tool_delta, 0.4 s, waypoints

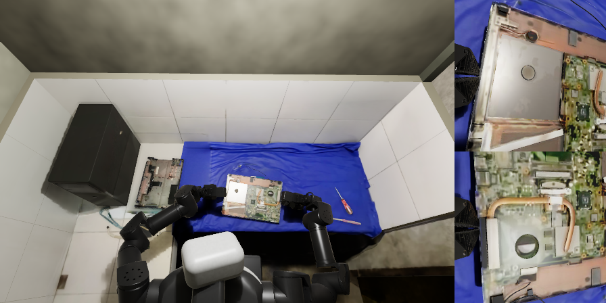R 319 1294 357, -35 90 27, 22 -20 96, 0. L -26 1295 411, 52 81 26, 0 31 -95, 0. Camera 1343, 0 88 47, 100 0 0

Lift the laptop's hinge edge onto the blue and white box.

R507520500501507493500 L553513507502507500500
